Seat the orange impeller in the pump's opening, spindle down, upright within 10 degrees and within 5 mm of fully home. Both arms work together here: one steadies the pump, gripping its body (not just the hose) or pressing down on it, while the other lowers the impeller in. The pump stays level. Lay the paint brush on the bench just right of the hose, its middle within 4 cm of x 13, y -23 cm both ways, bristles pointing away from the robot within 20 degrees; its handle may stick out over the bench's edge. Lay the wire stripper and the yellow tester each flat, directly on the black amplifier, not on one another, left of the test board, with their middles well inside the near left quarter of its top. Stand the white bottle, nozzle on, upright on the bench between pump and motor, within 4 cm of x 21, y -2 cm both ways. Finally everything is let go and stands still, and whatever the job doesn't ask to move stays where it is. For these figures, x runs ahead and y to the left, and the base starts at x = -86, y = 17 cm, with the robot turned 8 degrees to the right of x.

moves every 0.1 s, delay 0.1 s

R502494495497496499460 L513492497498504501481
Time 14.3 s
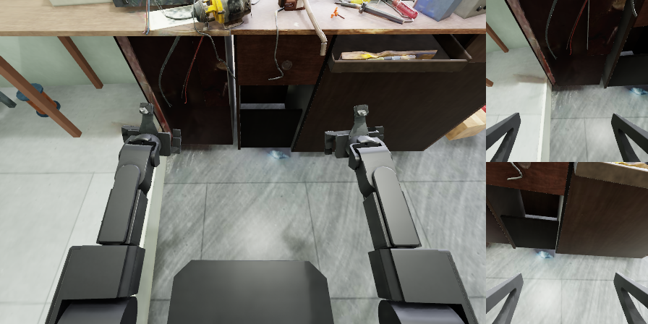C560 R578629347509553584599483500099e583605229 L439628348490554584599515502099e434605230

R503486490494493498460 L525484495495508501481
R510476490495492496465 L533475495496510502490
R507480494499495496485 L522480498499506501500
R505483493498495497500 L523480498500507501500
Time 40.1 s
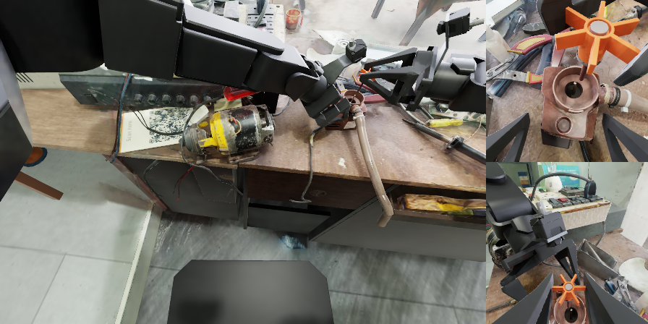C560 R557566340414521546547499588033e638541255 L552589339573565520526500403079e452517316

R502497503 L501504497
R502497503 L501504497
R502497503 L501504497
R501498502 L501503497
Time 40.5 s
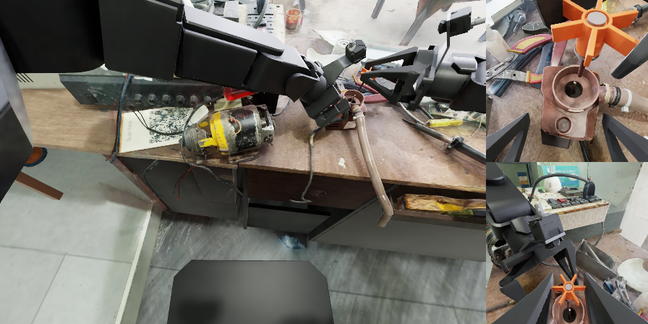C560 R557566340414521547548499588033e638541255 L552589339573565519526500403079e452518316

L501502498
hold
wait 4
R499502500 L500500500500501500495
R499504500 L500499500500501499495
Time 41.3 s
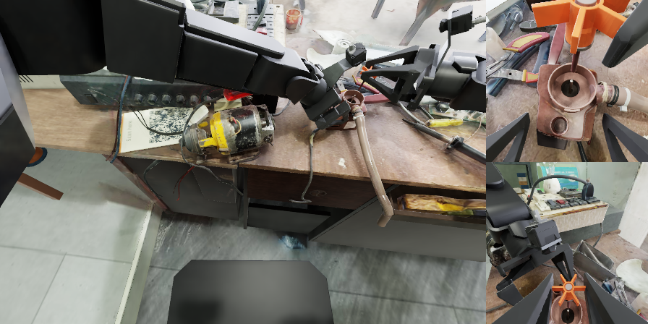C560 R557566340414520547548498588033e638541255 L553590338573565519525499403078e452518316

R498506500 L500499502500500500495
R499506501 L499500501500500500495
R499504500 L500499501500500500495
L500499500500500500495
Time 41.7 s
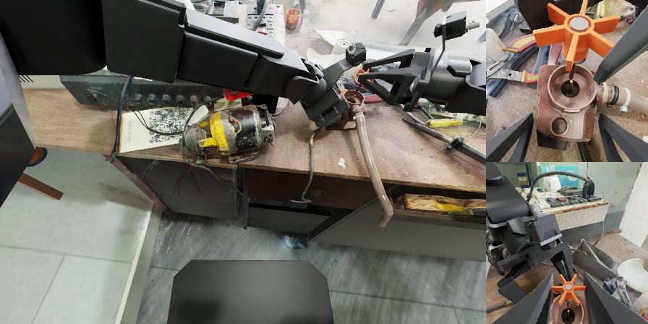C560 R557568341414520547548498588033e638542255 L553590338574565519525500403070e453518316

L500499500500500500495
L500499500500500500495
L500499500500500500495
L500499500500500500495
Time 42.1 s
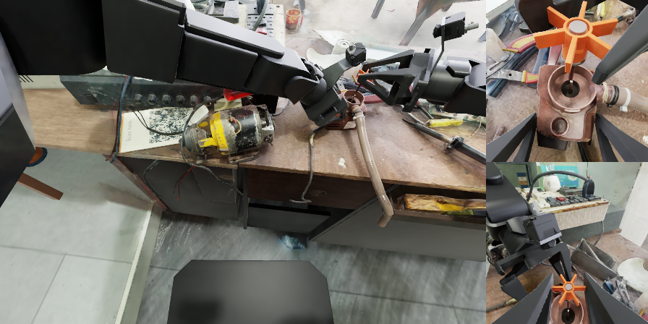C560 R557568341414520547548498588033e638542255 L553590339574565519525500403062e453518316

L500499499500500500495
L500499499500500500495
L500499499500500500495
L500499500500500500495
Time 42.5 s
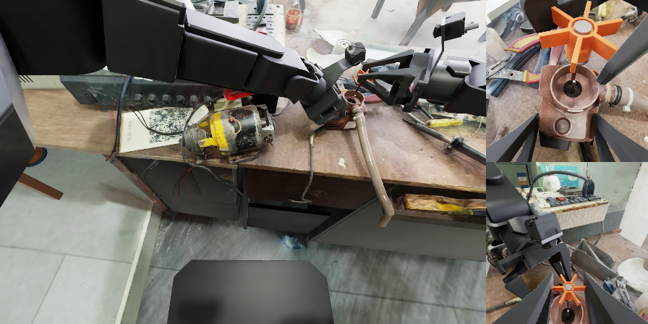C560 R557568341414520547548498588033e638542255 L553590339574565519525500403058e453518316

L500499500500500500495
R500500500 L500499500500500500507
R500503500
R500505500
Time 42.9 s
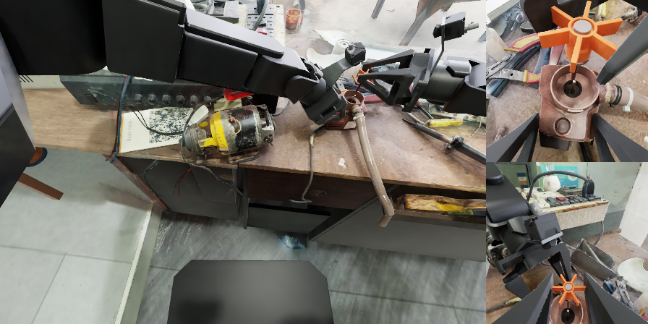C560 R557568341414520547548498588033e638542255 L553590339574565519525500403058e453518316

R500507500
R500509500
R499512500
R499515500
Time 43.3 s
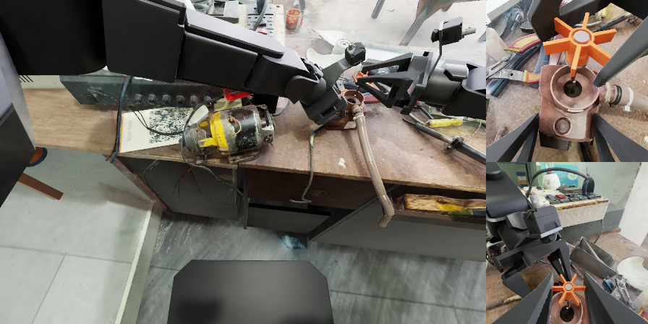C560 R557570341414520548548497588033e637543255 L553590339574565519525500403058e453518316

R499511501
R499510500
R499509500
R499512500
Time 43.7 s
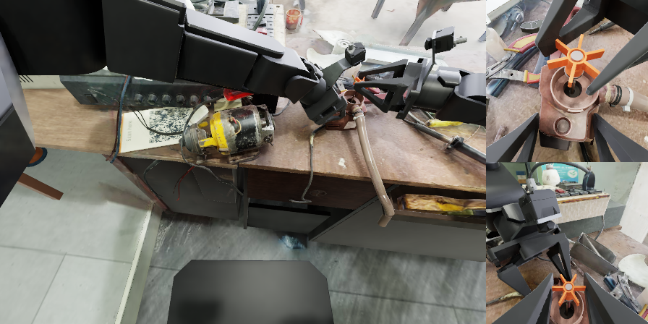C560 R557573341414519548548497588033e637544255 L553590339574565519525500403058e453518316

R499510500
R499509500
R499509500
R499511499
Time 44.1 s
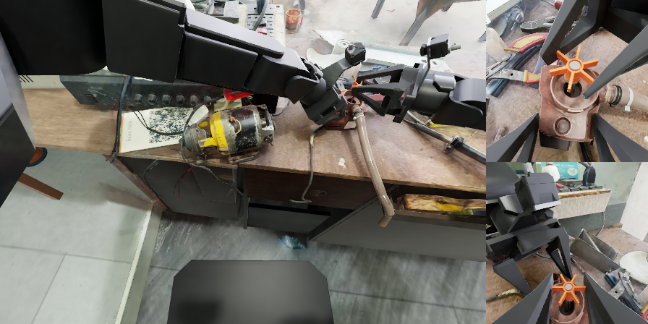C560 R557575341414519548548497588033e636545256 L553590339574565519525500403058e453518316

R499509499
R499506500
R499503500
R498502500
